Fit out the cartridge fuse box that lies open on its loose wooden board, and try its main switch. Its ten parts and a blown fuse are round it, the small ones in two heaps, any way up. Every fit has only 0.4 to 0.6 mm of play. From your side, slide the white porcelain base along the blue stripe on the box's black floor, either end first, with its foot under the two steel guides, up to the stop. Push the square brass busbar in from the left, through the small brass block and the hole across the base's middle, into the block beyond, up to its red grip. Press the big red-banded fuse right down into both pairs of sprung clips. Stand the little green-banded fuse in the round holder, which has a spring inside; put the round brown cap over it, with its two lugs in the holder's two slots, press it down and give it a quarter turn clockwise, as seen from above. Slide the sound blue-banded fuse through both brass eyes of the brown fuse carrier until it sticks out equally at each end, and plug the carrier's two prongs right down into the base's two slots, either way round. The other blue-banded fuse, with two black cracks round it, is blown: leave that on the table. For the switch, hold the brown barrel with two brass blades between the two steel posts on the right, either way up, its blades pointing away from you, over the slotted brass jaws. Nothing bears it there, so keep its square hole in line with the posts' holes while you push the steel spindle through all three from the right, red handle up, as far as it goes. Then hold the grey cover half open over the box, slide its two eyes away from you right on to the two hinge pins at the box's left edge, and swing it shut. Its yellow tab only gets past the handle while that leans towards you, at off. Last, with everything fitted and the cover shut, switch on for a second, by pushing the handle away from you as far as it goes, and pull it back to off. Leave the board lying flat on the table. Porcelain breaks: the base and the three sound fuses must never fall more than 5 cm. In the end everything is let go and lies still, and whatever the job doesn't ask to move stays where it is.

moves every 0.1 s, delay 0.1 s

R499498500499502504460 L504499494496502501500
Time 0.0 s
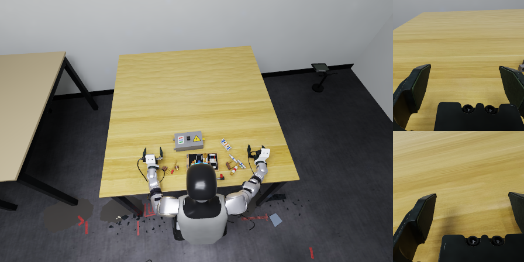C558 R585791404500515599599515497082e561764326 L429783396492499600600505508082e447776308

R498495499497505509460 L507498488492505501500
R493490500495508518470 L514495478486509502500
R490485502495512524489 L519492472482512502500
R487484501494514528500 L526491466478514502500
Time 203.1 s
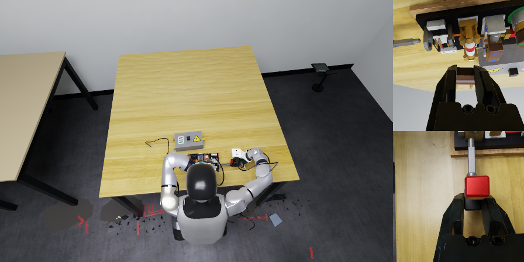C558 R545790371435576499500501600018e571734333 L512774368503581559401494513020e470722348

R499498502 L523507500492491503490
R499498501 L512506503494492502490
L509506502496494501490
L506507502496495501490
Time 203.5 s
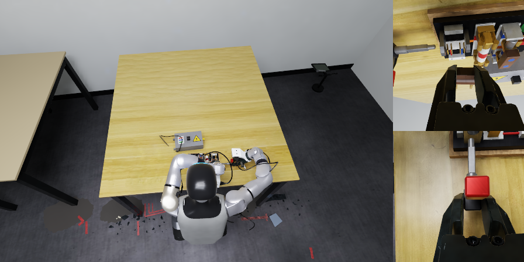C558 R545789371435576500500500600018e571734333 L519777368495585552400492504020e479722347

L506509501496497502490e513500495
L503505502498498501490e509495496
L500505502
L499506501
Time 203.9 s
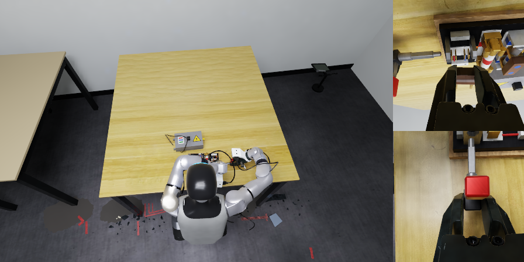C558 R544789372434576500500500600018e571734333 L520780368492587548401490502020e482722346

L500507502
L500507502
L500506502
L500503503
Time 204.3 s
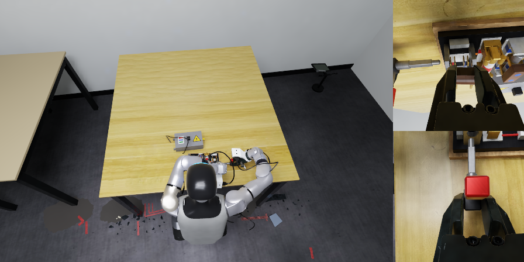C558 R544789372434575500500500600018e571734333 L520783368492588547401490501020e483723346

L501500503
L501499503
L501498503
L500498503
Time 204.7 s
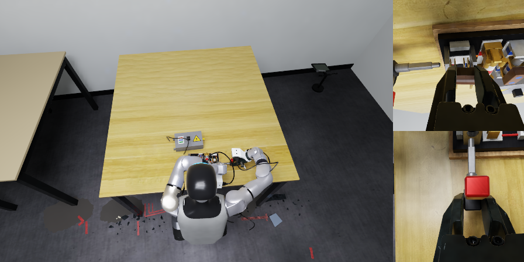C558 R544789372434575500500500600018e571734333 L520783368492588547401490501020e483724346

L500499502
L500499502
hold
hold
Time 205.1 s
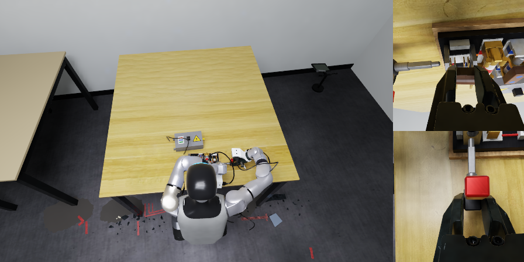C558 R544789372434575500500500600018e571734333 L520783368492587548400490501020e483724346

hold
L500501501
L500502501499500500490
L500503501
L500505500
L500504499
L500503499
